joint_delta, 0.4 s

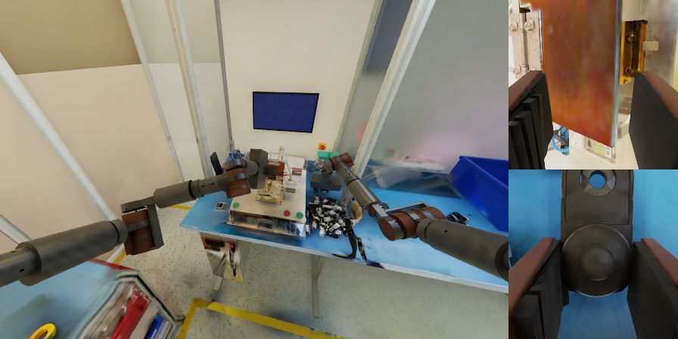R joints -36 79 85 -43 -8 72 30, 881 -377 37, 44 -28 -85, -37 -92 11, 24. L joints -147 -94 158 -79 -7 71 22, 759 -39 252, 72 -37 -59, -59 13 -80, 30. Torso joints 570. Base. Head 0 34. Camera 143 2 684, 82 1 -57, 1 -100 -2

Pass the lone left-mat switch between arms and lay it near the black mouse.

R500502501513498488503476 L518482473516517498521500 B500500500
